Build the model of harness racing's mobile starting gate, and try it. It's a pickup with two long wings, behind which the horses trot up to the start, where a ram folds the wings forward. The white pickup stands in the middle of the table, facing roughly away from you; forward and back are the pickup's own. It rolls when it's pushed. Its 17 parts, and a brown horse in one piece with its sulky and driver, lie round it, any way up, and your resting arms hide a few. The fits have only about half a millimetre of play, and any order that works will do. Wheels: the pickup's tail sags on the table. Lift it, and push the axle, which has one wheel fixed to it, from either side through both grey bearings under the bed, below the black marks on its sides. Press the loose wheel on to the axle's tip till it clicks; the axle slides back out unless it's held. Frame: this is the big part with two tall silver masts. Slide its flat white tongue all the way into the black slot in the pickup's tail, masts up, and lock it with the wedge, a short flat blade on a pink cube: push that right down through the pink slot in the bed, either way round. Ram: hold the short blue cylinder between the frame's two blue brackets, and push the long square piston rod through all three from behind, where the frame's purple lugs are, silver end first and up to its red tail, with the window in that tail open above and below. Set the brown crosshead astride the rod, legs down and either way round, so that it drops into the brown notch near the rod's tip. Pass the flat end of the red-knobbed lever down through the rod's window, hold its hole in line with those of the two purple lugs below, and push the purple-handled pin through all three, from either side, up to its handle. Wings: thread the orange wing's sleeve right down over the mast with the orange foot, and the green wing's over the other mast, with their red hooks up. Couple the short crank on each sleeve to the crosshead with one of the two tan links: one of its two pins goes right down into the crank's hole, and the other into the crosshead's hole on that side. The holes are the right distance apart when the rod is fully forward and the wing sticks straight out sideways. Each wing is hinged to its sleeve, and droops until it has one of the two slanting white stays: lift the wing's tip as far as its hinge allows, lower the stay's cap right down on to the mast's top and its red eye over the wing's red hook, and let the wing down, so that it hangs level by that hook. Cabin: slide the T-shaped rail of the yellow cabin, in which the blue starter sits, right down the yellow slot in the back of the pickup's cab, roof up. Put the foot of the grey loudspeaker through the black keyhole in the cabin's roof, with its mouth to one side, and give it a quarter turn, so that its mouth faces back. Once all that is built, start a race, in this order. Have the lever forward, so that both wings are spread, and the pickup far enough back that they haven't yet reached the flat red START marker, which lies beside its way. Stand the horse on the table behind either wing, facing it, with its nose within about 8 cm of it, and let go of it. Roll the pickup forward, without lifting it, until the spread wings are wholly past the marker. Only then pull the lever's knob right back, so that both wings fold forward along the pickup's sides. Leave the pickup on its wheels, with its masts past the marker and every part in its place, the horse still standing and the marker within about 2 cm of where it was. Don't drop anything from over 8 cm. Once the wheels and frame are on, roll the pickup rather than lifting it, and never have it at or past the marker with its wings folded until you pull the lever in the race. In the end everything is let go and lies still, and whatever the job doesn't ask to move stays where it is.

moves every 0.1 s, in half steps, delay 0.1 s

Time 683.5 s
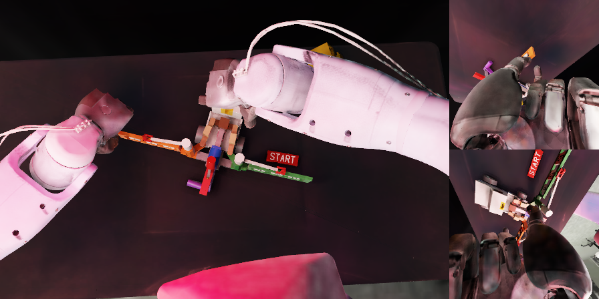C578 R506687314517598511584491446071e581603266 L443704304480598510519494598016e395629216

R520508515505506493500
R520508517505508493500
R520508517505508493500
R520510517505506493500
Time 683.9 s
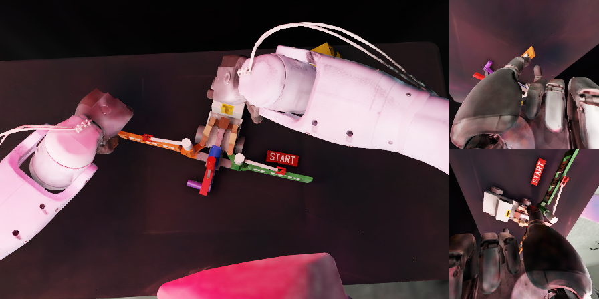C578 R511688317523596514580490441071e581603265 L443704304480598510519494598016e395629216

R520510517507506495500
R520510515507508495500
R520510515505508493500
R520510515505506493500
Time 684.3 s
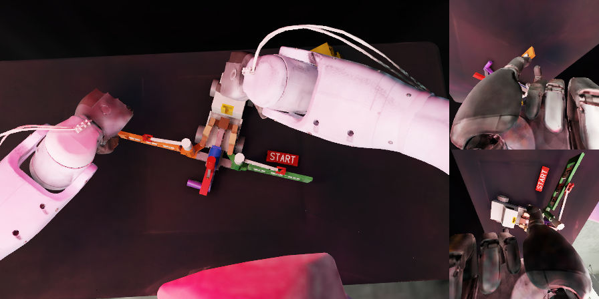C578 R515690320528595517577489437071e581604266 L443704304480598510519494598016e395629216

R520508517505506493500
R520508517505508493500
R518510517507508495500
R520510515507506495500
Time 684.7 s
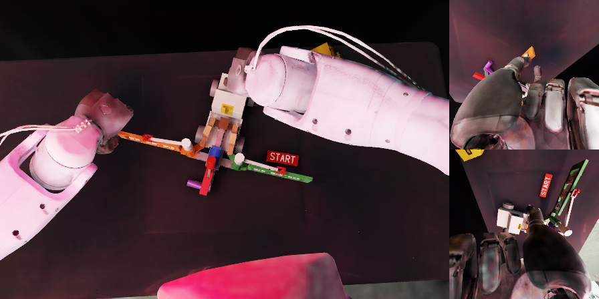C578 R519692324533592520573488432071e581604266 L443704304480598510519494598016e395629216

R520510515505506493500
R520508517505508493500
R520508517505508495500
R520510517505506495500
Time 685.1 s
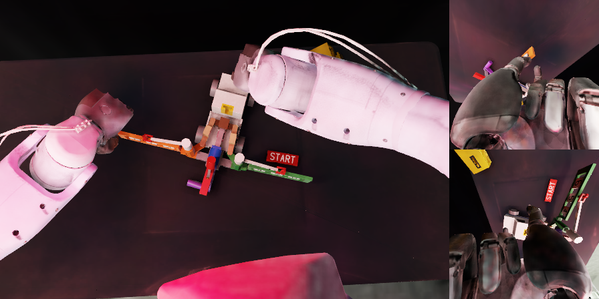C578 R523693327538590522568488428071e580605266 L443704304480598510519494598016e395629216

R520510515507506493500
R520510515507508493500
R520510515505508493500
R520510515505506495500
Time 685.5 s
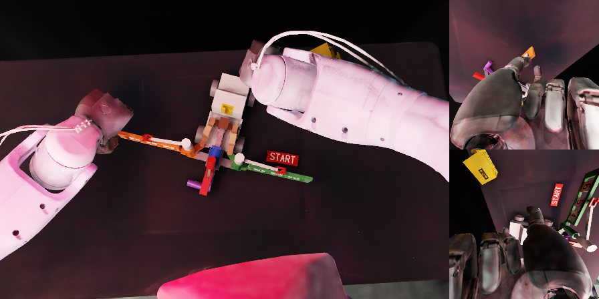C578 R527695331544587524564489424071e580607267 L443704304480598510519494598016e395629216

R518508517505506495500
R520508517505508493500
R518510515507508493500
R518510515507506495500
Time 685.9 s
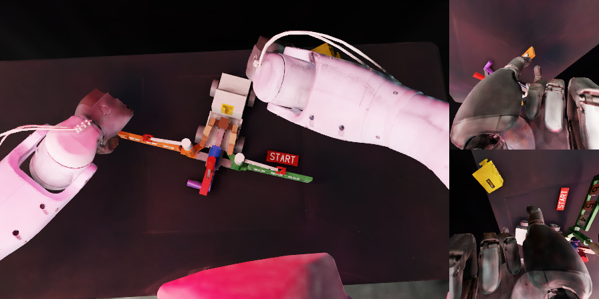C578 R532697334549583525559489420071e578608267 L443704304480598510519494598016e395629216

R520510515505506495500
R520510517505508493500
R520510517505508493500
R518508515505506495500
